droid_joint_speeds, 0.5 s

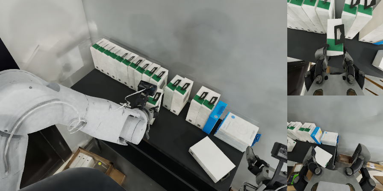R joints -52 -74 88 -121 -71 5 76, 557 -238 248, 95 14 -29, 15 -99 -1, 120. L joints -56 -82 69 -107 -98 26 26, 570 197 135, 80 15 -58, 19 -98 0, 36. Camera 163 -51 812, 51 36 -78, 58 -82 0

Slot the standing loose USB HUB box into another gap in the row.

[0.00, 0.00, 0.00, 0.00, 0.00, 0.00, 0.00, 0.00, -0.01, 0.02, 0.03, 0.00, 0.05, -0.03, -0.03, 0.80]
